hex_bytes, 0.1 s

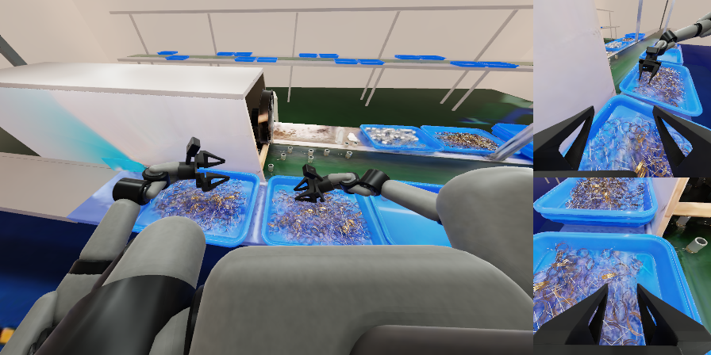R 118 470 360, -82 58 6, 7 0 100, 43. L -149 352 377, 91 26 33, 34 0 -94, 89. Base. Camera 501, 0 72 69, 100 0 0

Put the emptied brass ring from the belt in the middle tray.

7F882B8377F580F809813800800800800800800030800800800
